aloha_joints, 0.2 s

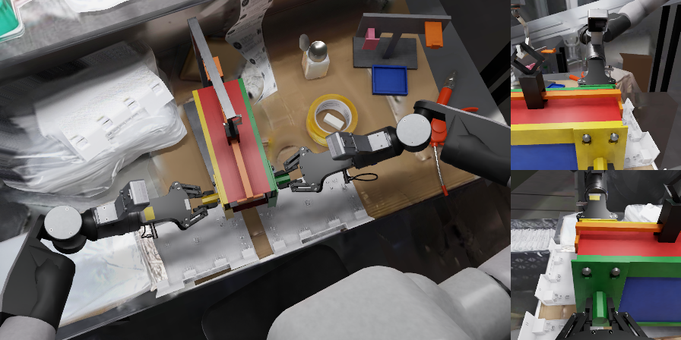R joints -4 69 -26 -113 43 -4 40, 324 -93 140, 23 91 -35, 97 -24 2, 17. L joints -68 53 99 -84 -59 -21 -61, 358 50 139, -21 -92 -33, -97 23 -2, 17. Camera 135 75 1077, 24 -13 -96, -49 -87 0
[-1.187, 0.922, 1.736, -1.466, -1.034, -0.360, -1.062, 0.24, -0.078, 1.204, -0.451, -1.971, 0.742, -0.067, 0.705, 0.24]

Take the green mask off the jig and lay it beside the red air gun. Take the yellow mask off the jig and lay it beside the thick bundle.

[-1.203, 0.943, 1.735, -1.500, -1.050, -0.318, -1.072, 0.00, -0.087, 1.228, -0.439, -1.996, 0.783, -0.046, 0.707, 0.00]
